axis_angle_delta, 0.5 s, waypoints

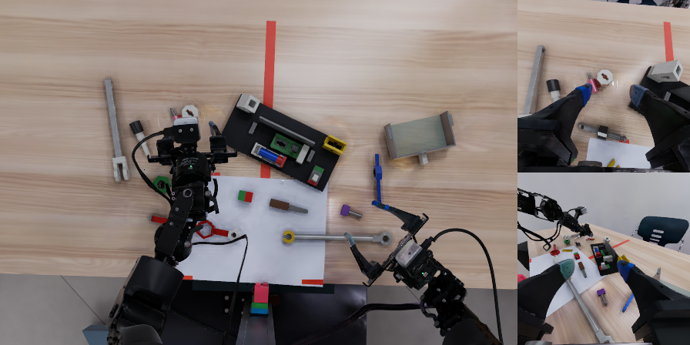R 220 -168 130, 63 77 -3, 77 -63 -1, 69. L 387 153 55, 77 9 -64, 12 -99 0, 61. Camera 222 20 1209, 7 0 -100, 4 -100 0

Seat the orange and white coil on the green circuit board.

right position: 0.0 -0.1 0.0; rotation: -0.89 -0.03 -0.45 0.1; gripper: 7.0
left position: 0.1 0.7 0.0; rotation: 0.91 0.31 0.29 1.3; gripper: 6.2
